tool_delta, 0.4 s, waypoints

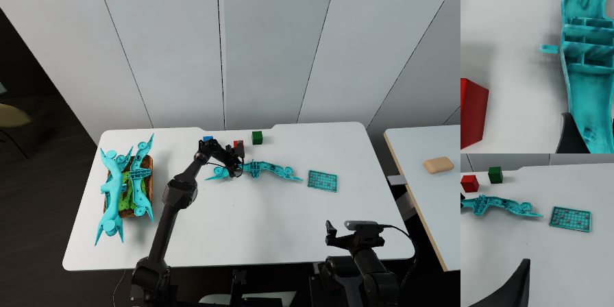R 352 821 275, -1 53 85, 100 4 -1, 100. L 25 1057 637, 55 83 6, 12 -1 -99, 33. Camera 1095, -1 83 56, 100 2 0

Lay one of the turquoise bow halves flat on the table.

L485504518499499500467
